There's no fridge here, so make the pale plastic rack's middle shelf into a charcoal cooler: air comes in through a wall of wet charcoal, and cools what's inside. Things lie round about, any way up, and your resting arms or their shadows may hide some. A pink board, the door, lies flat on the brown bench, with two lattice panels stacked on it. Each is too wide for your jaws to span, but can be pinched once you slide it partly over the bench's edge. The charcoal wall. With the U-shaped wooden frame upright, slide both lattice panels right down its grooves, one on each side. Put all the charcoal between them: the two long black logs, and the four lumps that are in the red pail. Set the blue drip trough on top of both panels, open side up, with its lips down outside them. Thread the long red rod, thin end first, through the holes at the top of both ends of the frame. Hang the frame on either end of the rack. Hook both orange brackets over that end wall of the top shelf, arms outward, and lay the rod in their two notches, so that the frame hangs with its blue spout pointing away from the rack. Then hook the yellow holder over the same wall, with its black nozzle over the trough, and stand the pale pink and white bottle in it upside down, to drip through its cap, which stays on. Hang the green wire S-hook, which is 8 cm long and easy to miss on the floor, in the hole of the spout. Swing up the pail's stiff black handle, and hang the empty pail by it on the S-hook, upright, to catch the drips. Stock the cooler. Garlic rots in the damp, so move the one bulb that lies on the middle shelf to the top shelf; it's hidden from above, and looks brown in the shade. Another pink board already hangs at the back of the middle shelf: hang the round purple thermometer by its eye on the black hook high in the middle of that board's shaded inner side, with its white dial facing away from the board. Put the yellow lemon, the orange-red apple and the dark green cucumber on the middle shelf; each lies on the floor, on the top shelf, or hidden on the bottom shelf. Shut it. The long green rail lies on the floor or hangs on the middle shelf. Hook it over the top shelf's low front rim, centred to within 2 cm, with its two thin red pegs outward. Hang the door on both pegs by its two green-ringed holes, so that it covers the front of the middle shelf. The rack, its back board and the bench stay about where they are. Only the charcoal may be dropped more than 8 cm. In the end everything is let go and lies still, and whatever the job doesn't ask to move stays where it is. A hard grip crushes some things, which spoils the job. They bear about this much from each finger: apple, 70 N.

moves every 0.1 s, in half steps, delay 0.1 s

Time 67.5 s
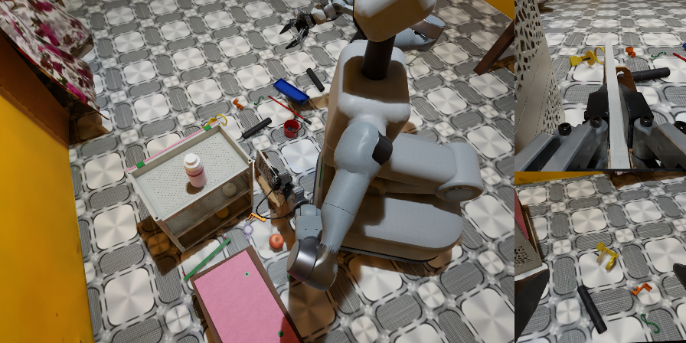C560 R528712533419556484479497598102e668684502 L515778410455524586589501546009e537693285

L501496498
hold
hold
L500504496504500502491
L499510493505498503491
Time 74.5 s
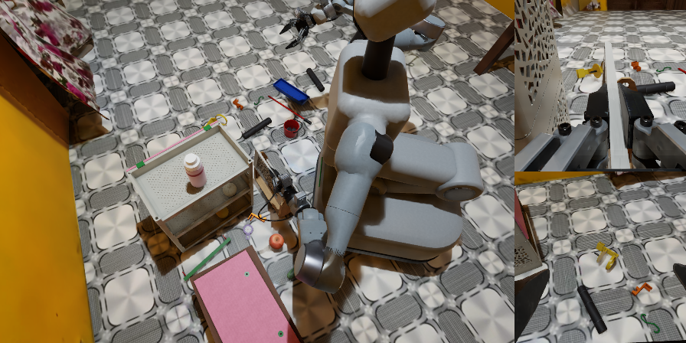C560 R528712533419556484479497598102e668684502 L514775407452515586587500549009e542695283

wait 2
L504488500501500503491
L507476499503502504491
L507480499
L504492502
L501496503
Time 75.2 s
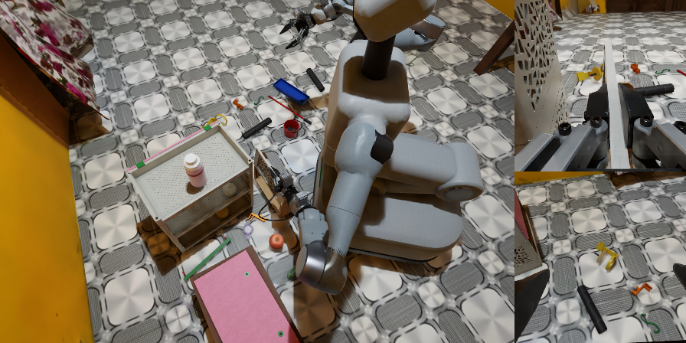C560 R528712533419556484479497598102e668684502 L514772407452514587588501548009e542694282

L501496503
L501496503
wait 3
L502502501
L502506501
L500512500
L501514498
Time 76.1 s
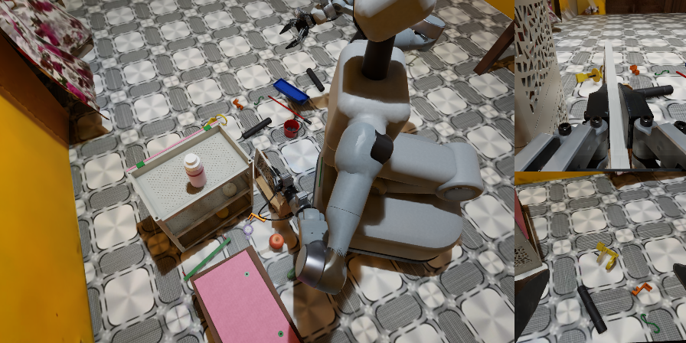C560 R528712533419556484479497598102e668684502 L514773407452513587588501548009e542694283

L503510499498500499491
L503510499
L503512499
L503514499e512510499
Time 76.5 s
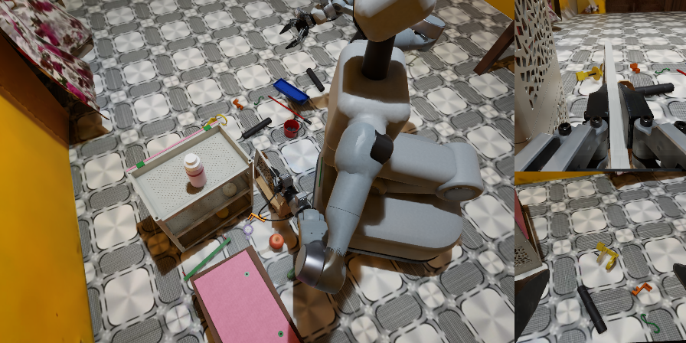C560 R528712533419556484479497598102e668684502 L514774407452514587588501548009e542695283

L503514499e514510498
L501510498
L502514496
L500500500
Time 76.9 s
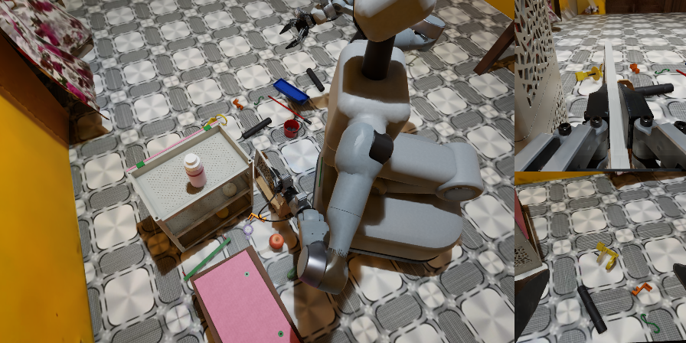C560 R528712533419556484479497598102e668684502 L514774407452513587588501548009e543696283

L500500500500500500491
hold
hold
hold
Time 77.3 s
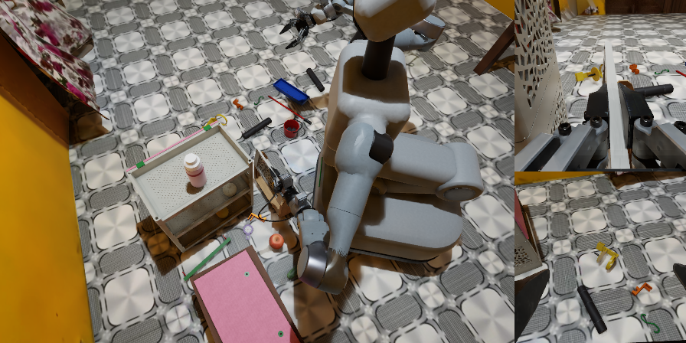C560 R528712533419556484479497598102e668684502 L514774407452513587588501548009e544696283

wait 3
L499492497
L496482494504498502491
L496486494
L499494497
hold
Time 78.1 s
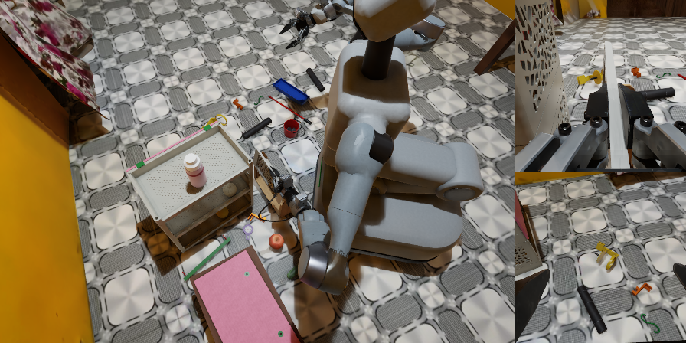C560 R528712533419556484479497598102e668684502 L514773407451511587587501549009e544695282

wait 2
L500502500
L500506500498502499491
L500510500
L496510498
L498508499
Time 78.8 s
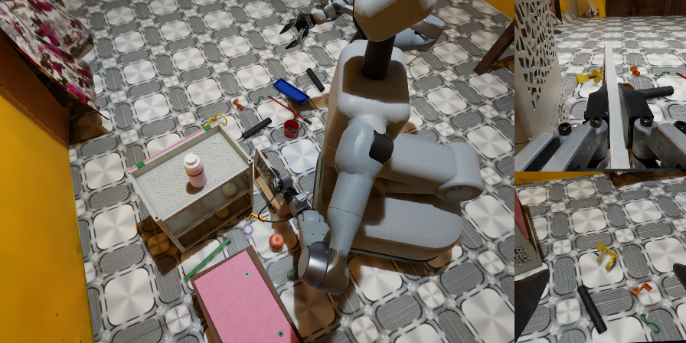C560 R528712533419556484479497598102e668684502 L514774406452512587588501548009e544696282

L499508502
L500510500
L500512500e513508497
L500512500e514508498
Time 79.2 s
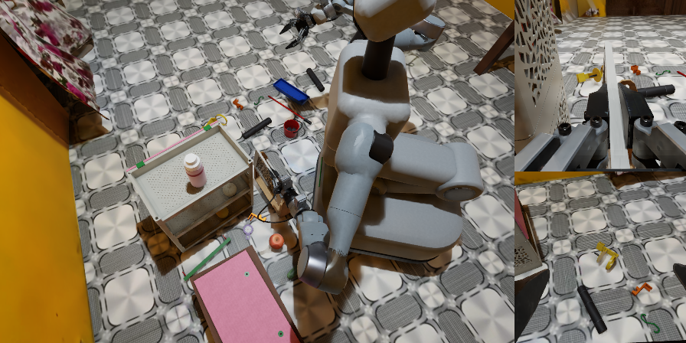C560 R528712533419556484479497598102e668684502 L514775406452512587588501548009e544697283

L498508499
L500508500
L500510500
L500512500
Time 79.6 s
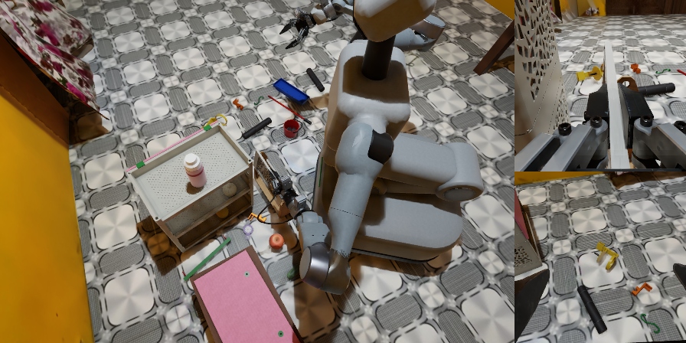C560 R528712533419556484479497598102e668684502 L514777406452512587588501548009e545698283

L500512500
L500508500
L502508501e513506497
L502510501e514508498
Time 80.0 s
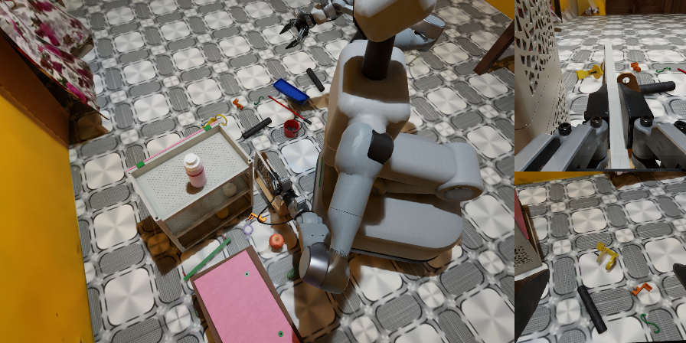C560 R528712533419556484479497598102e668684502 L514778406452512587588501548009e546699283

L500512500
L502512501
L501508503
hold
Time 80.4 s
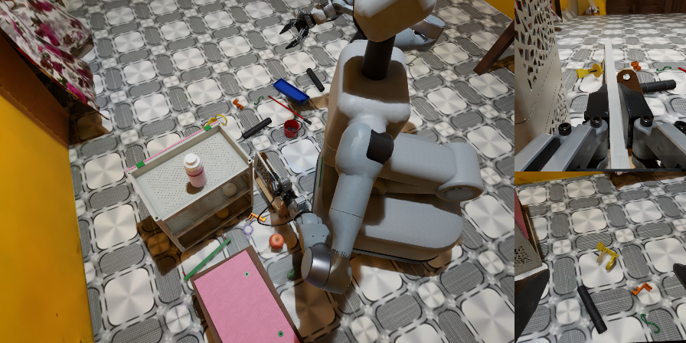C560 R528712533419556484479497598102e668684502 L514780406452512587588501548009e547701283

hold
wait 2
L502508501
L500516500
L501520498
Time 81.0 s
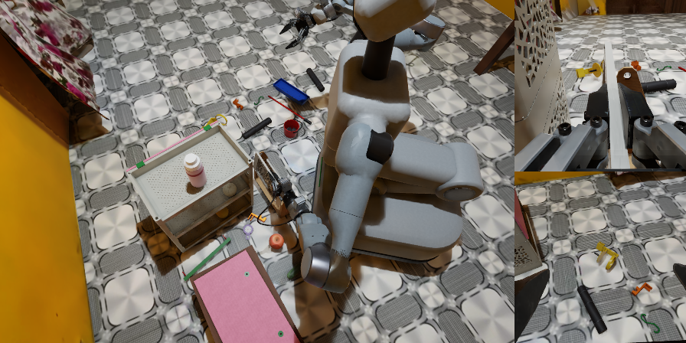C560 R528712533419556484479497598102e668684502 L514781406452512587588501548009e547702284

L503522499
L503522499
L503518499
L501520498e515512501
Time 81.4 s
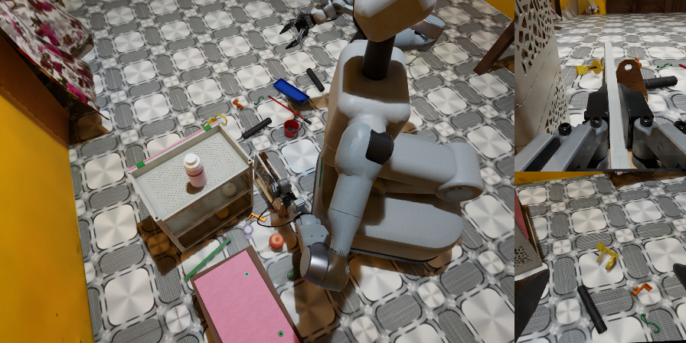C560 R528712533419556484479497598102e668684502 L513785406452512587588501548009e548705285

L502520501e518514500
L501522498
L501522498
L499522497e512512504
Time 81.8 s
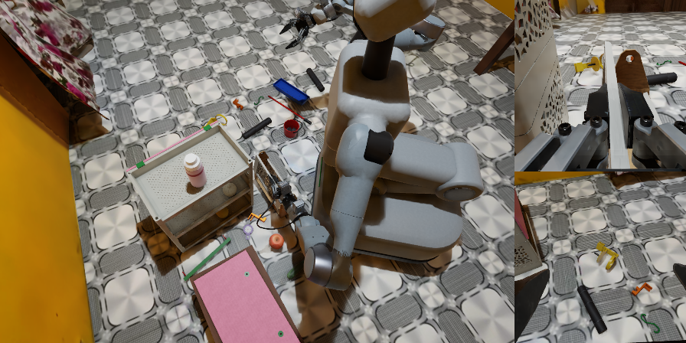C560 R528712533419556484479497598102e668684502 L514789407452512587588501548009e551708286

L499522497498498499491e509512505
L499516497e501506503
L504520497
L505526496
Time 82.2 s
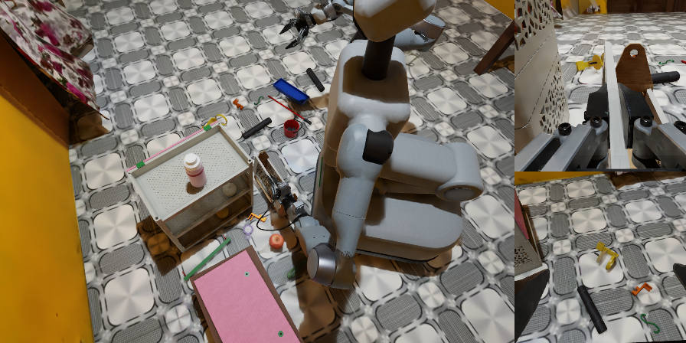C560 R528712533419556484479497598102e668684502 L513791407452511587587501549009e555711287

L503530495
L503530495
L501528494
L502526496
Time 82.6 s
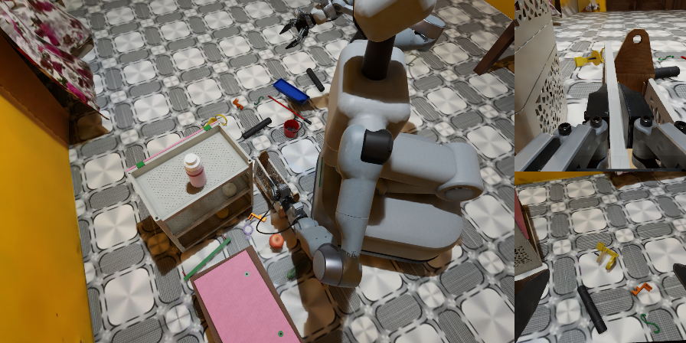C560 R528712533419556484479497598102e668684502 L514796407452512587588501548009e560714288

L500518496
L502518496
L502520496
L504524497
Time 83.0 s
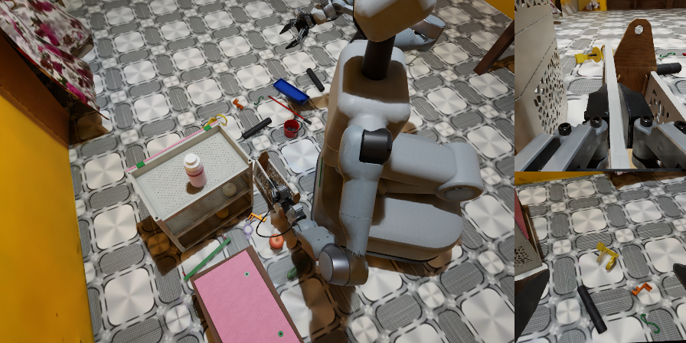C560 R528712533419556484479497598102e668684502 L513799407452512587587501548009e566717289

L502524496
L502524496
L502522496
L502520496
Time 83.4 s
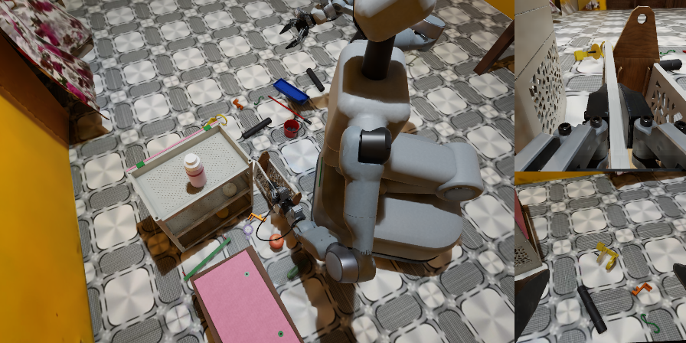C560 R528712533419556484479497598102e668684502 L513802407452512587587501549009e572721292

L502518496
L504516497
L504514497
L504514497
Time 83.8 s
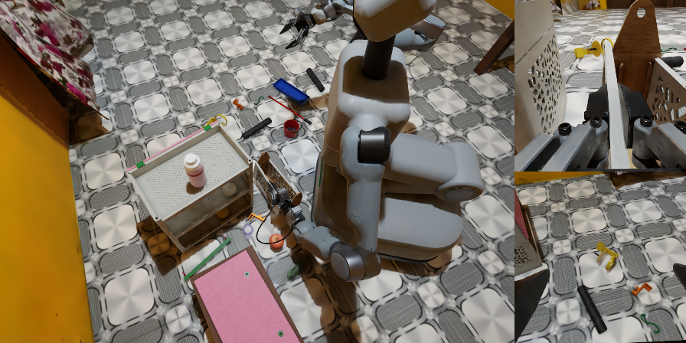C560 R528712533419556484479497598102e668684502 L513805407451512587587501549009e577723294

L503514499
L504514497
L504514497
L504514497e510506507
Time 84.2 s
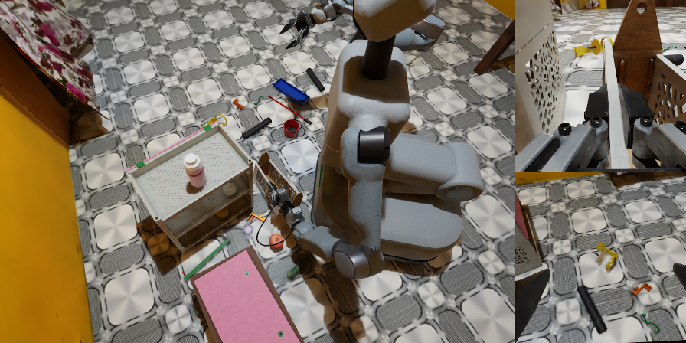C560 R528712533419556484479497598102e668684502 L513807407451512587587501549009e581725296

L504514497
L504514497
L504516497e509506509
L504516497e509506509
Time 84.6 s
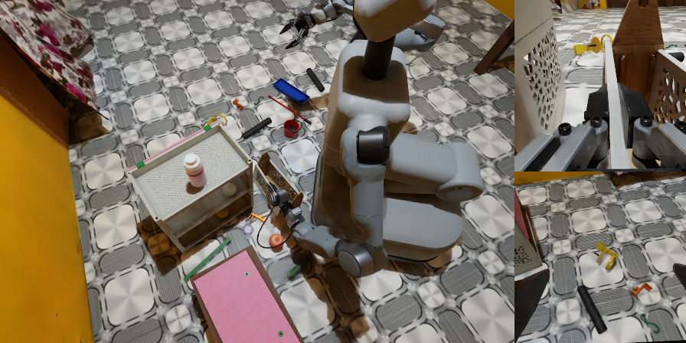C560 R528712533419556484479497598102e668684502 L513809407452512587587501549009e584727299

L504512497e504504505
L503508499e495498497
L503506499e491498495
L503506499e491496495
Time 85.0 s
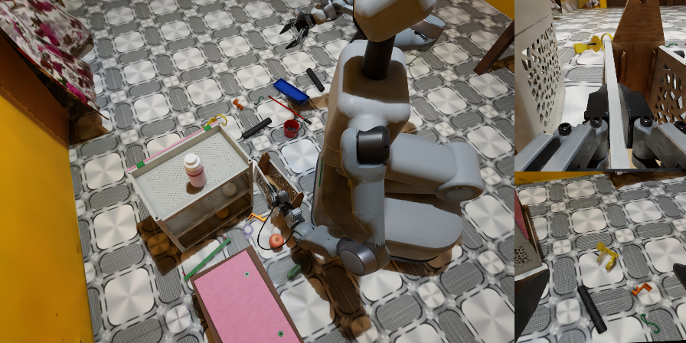C560 R528712533419556484479497598102e668684502 L513809407451512587587501549009e586728300

L503506499e491496495
L503506499e491496495
L503506499e491496495
L503506499e491496495
L503506499e491496495
L502508501497502496491
L500510504494502495491
L502510505493502496491
L503510504e515502505
L501510503495500497491e519502507
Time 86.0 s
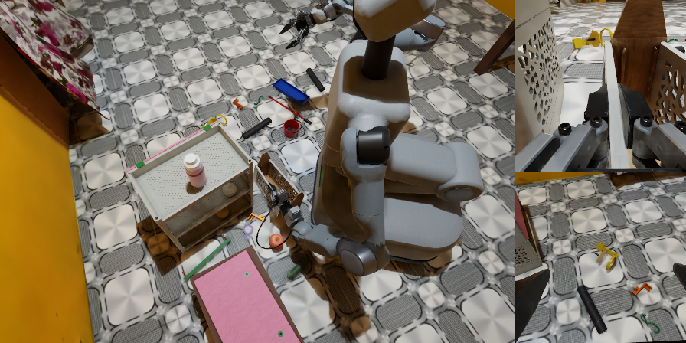C560 R528712533419556484479497598102e668684502 L513810408453515587588501548009e586728300

L499510502494498495491
L501510503494500495491
L501510503495500497491
L501508503
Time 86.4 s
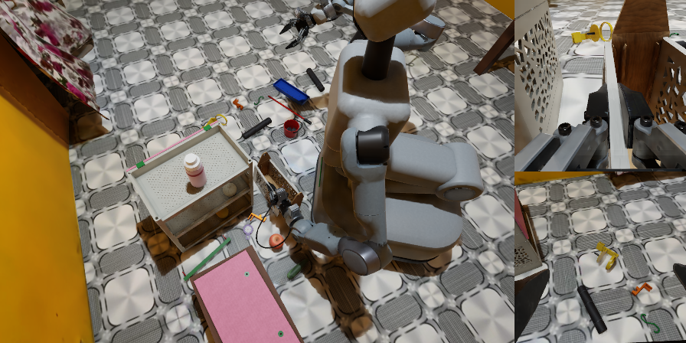C560 R528712533419556484479497598102e668684502 L512812409452519586587501548009e588728301

L501510503495500497491
L500512504494500495491e514502507
L501514503493502496491e516504508
L503512499
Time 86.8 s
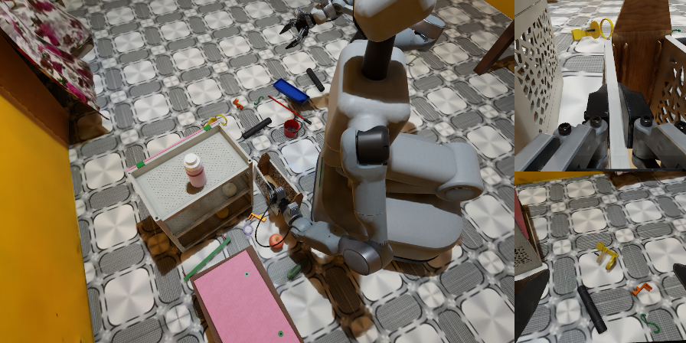C560 R528712533419556484479497598102e668684502 L511812410453521585588501548009e589728301

L506512496
L506512496
L506512496
L506512496
L506512496
L506512496
L506512496
L505510496490500493514
L504508497482500486506
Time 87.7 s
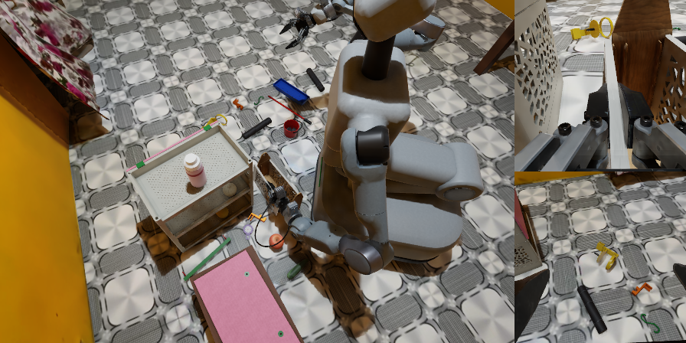C560 R528712533419556484479497598102e668684502 L511813410453525585588501548011e590728301

L504498497480500487500
L496484503482500491500
L500488500477500488500
L499492497473500486500
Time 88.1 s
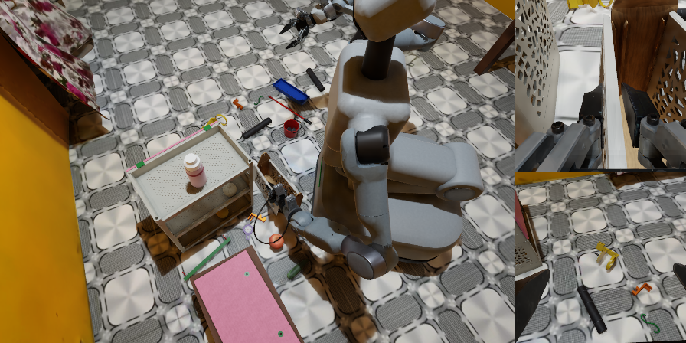C560 R528712533419556484479497598102e668684502 L513816408457547577587500549016e589723296

L499488502475502487500
L498488504475502487500
L496488503475500487500
L495486504477500488500
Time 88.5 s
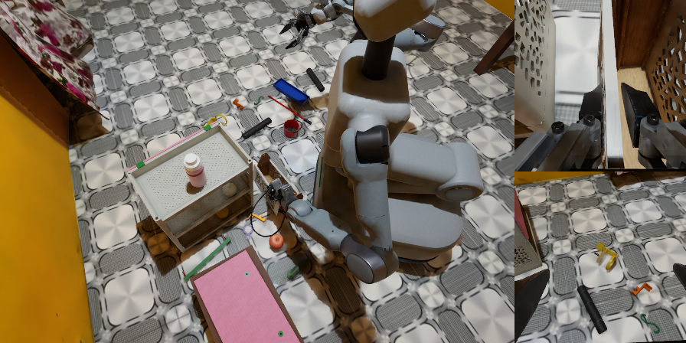C560 R528712533419556484479497598102e668684502 L514816407463565567587500549016e587721294

L495488504477502488500
L495490504477502488500
L495490506479500489500
L498492508479500489500e457520514
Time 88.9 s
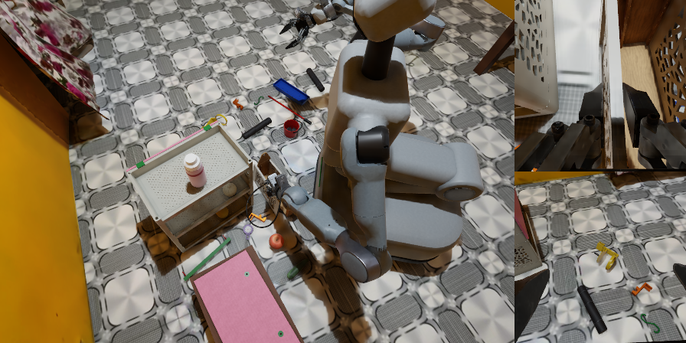C560 R528712533419556484479497598102e668684502 L514816405471580553588500548016e579723294

L498494508477500488500e396500496
L497492505477502488500
L494492504485506495500
L493496496492508503500e436478494
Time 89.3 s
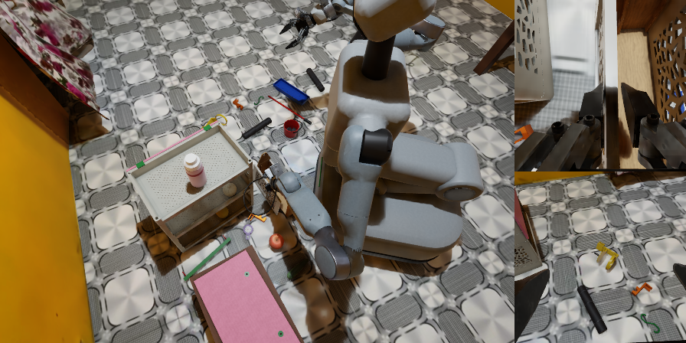C560 R528712533419556484479497598102e668684502 L513816406478588541587499549016e562722294

L501498498499504502484
L505500498501500498484
L501498498500500500490
L501500498500500500491
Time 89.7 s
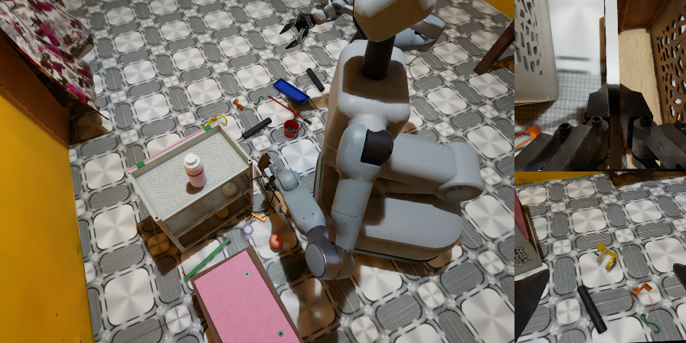C560 R528712533419556484479497598102e668684502 L514816406478588541588500548009e555720294

L500500500500500500491
hold
L498490499
L496480498
L496466498e462470487
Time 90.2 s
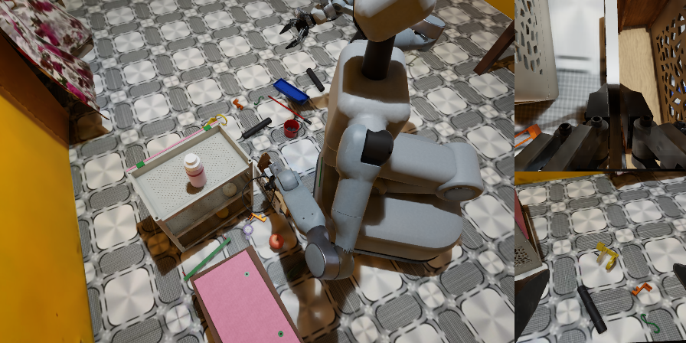C560 R528712533419556484479497598102e668684502 L514814406478589541587499549009e553717292

L496456500e454464485
L495444502
L496438503
L496460503e468470493
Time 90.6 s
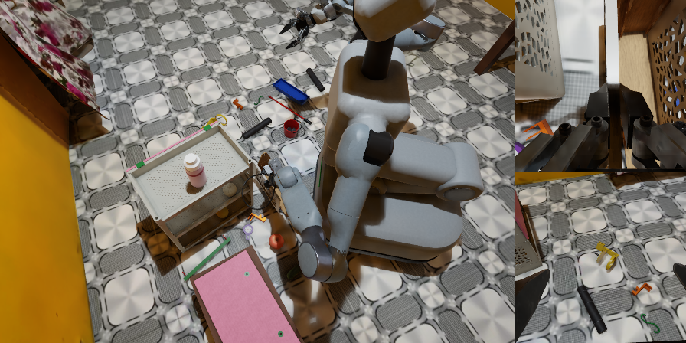C560 R528712533419556484479497598102e668684502 L513805405478589541587499549009e547713291

L496484503e480484499
L500496500
hold
L500496500
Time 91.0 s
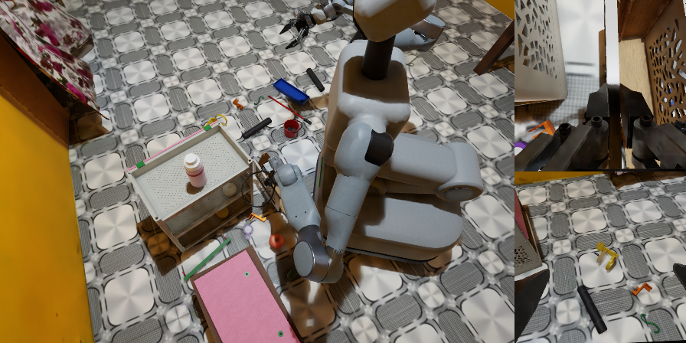C560 R528712533419556484479497598102e668684502 L513803405478588541588500548009e544709289

L500496500
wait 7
L503470490
L506440479
L506416476e481428468
L508408475e479418467
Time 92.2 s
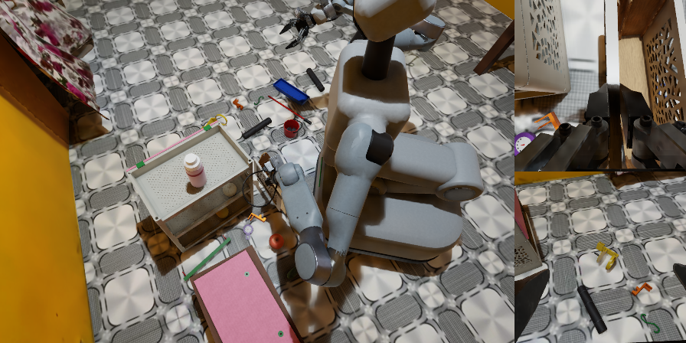C560 R528712533419556484479497598102e668684502 L514791400478589540587499549009e544700285

L511410483
L509416491
L516438504500496500491
L519456512499494502491
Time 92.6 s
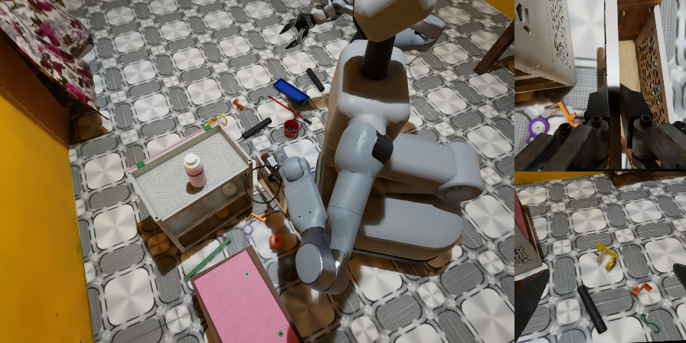C560 R528712533419556484479497598102e668684502 L516778398477589539586500551009e541690281

L522478518
L517492515502498501491
L512500508e480498508
L516502508e476494508
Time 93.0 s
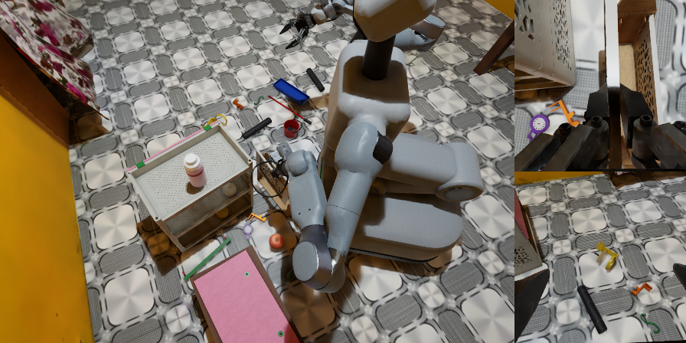C560 R528712533419556484479497598102e668684502 L520775400475589539585500553009e539690283

L510500507500498500491
L510500507
L511500510
L510502507500498500491e479496510
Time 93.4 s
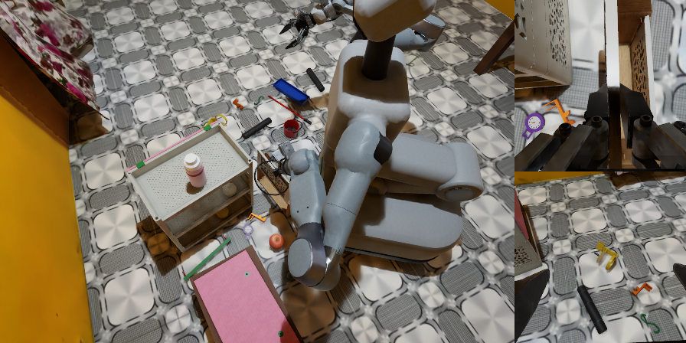C560 R528712533419556484479497598102e668684502 L520775401474589539584501554009e536690284

L511506505e475492510
L507506504
L504508505
L503510504
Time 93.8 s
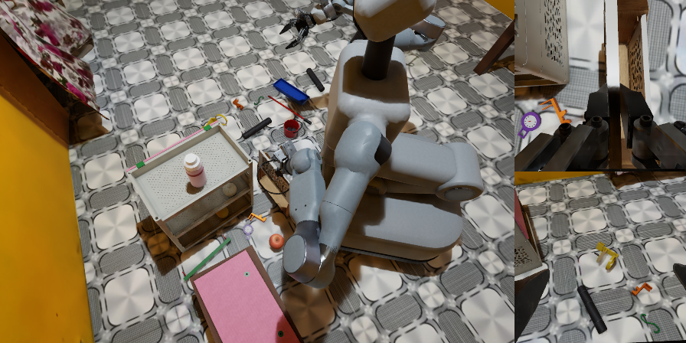C560 R528712533419556484479497598102e668684502 L522776402474588539584500555009e533690285

L504512502500498500491e482496509
L504512500e477492511
L502506501
hold
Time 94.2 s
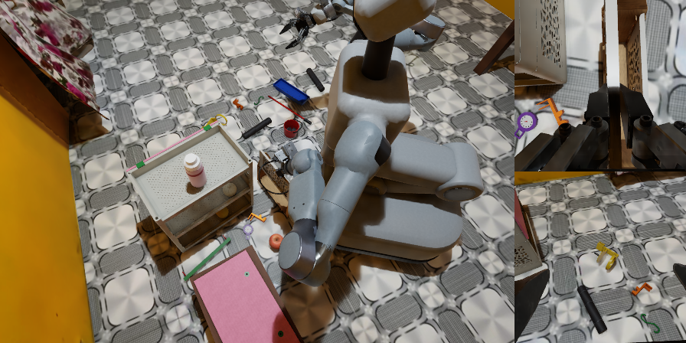C560 R528712533419556484479497598102e668684502 L523778402474588539583500555009e531689286

hold
hold
L499506502
L499508502
L499508502
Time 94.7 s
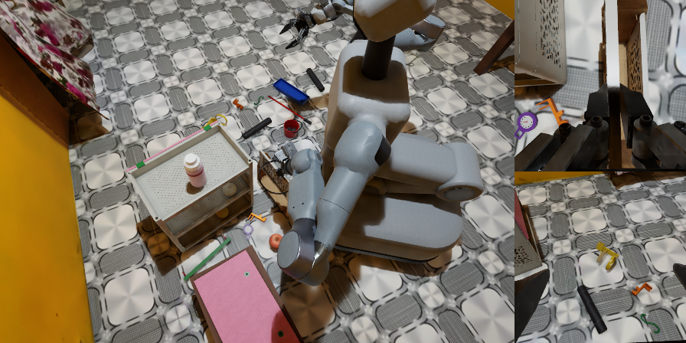C560 R528712533419556484479497598102e668684502 L523778403474588539583500555009e529689287

L501510503
L502512501e482492509
L503510499e479488510
L499508497
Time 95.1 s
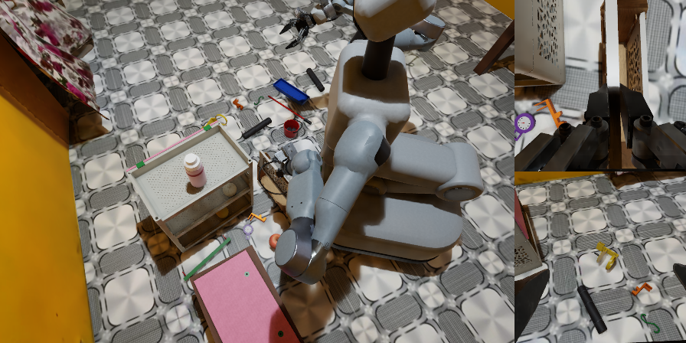C560 R528712533419556484479497598102e668684502 L523780403474588539583500555009e528689288

L499510497
L501510498
L503512499
L502512501e485494508
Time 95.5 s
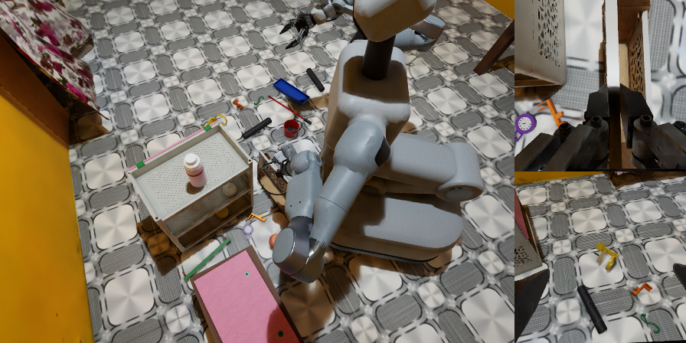C560 R528712533419556484479497598102e668684502 L523781403474588539583501555009e526688289

L501510498e482490509
L499506497
hold
hold
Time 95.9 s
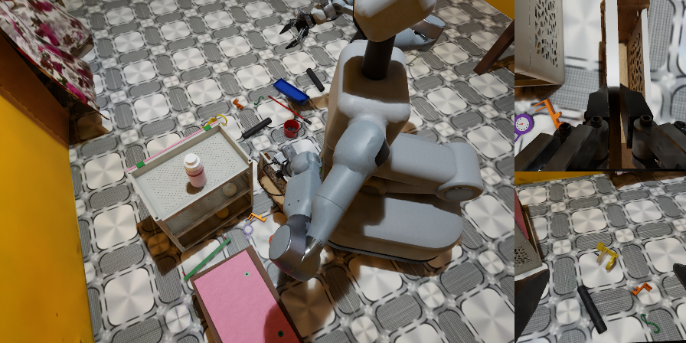C560 R528712533419556484479497598102e668684502 L523782403474588539583500555009e525688290

hold
L501506498
L501510498
L500512500
L500512500
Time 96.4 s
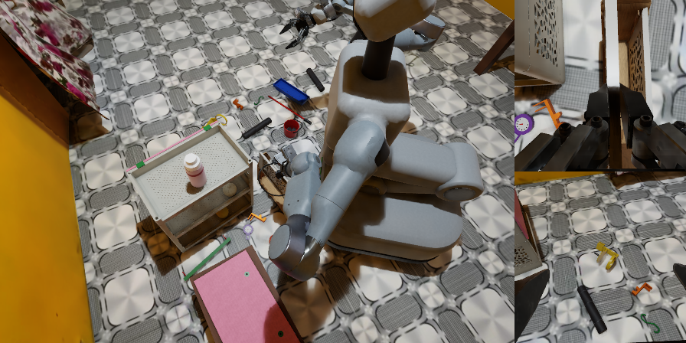C560 R528712533419556484479497598102e668684502 L523784403474588539583500555009e524688290

L500510500
L501510498e487494507
L503510499e487494509
L500510500
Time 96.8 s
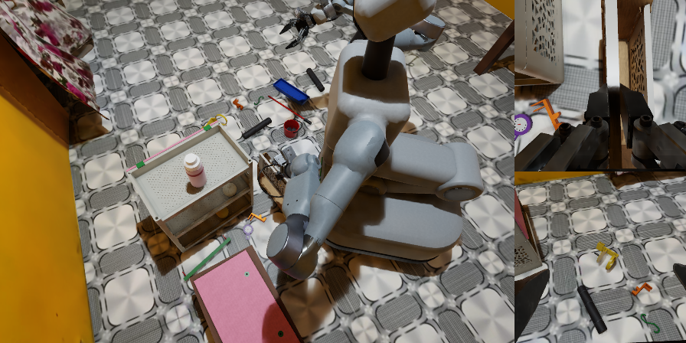C560 R528712533419556484479497598102e668684502 L523786403474588539583500555009e523688291

L500510500
L500510500
L502508501
L502508501
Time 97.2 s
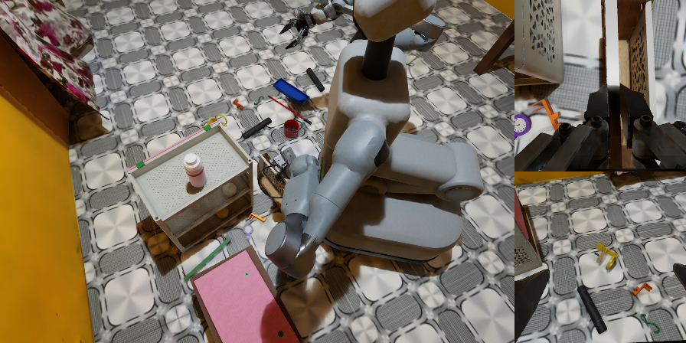C560 R528712533419556484479497598102e668684502 L523788403474588539583500555009e522688292

L502508501
L502510501
L502510501e489498508
L502510501e489498508
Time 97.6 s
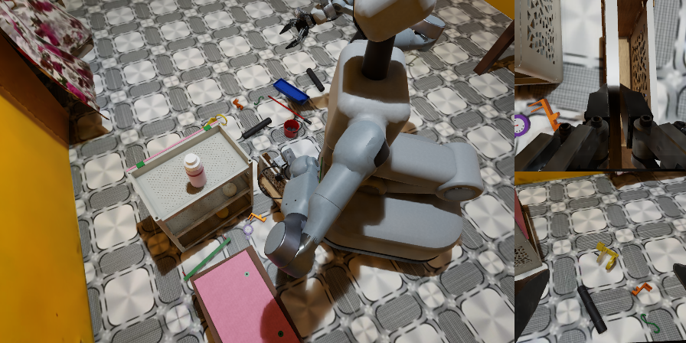C560 R528712533419556484479497598102e668684502 L523789403474588539583500556009e522689293

L500508500
L500508500
L502510501
L502510501
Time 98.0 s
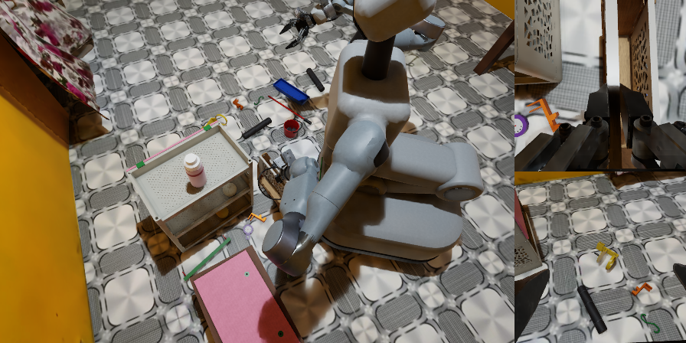C560 R528712533419556484479497598102e668684502 L523791403474588539583501555009e520689294

L502510501
L502510501
L502510501
L502510501
